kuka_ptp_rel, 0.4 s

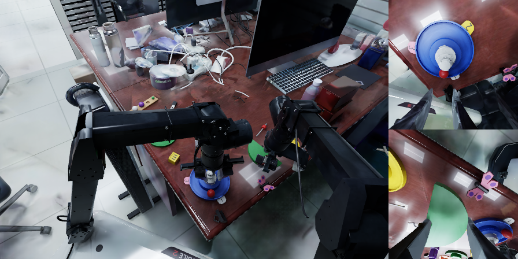R joints 21 115 102 -68 -3 118, 388 -139 85, 10 9 -99, -99 12 -9, 55. L joints -51 112 103 -76 0 -76, 250 -7 100, 1 -6 -100, 44 -90 6, 33. Camera -43 -61 654, 61 24 -75, 36 -93 0

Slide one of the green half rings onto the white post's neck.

R: PTP_REL {A1 2.60, A2 -16.25, A3 -18.74, A4 18.17, A5 -4.78, A6 -27.34}
R: GRIP(14.4)
L: PTP_REL {A1 18.88, A2 -6.22, A3 -0.29, A4 1.95, A5 31.01, A6 8.78}
L: GRIP(32.3)
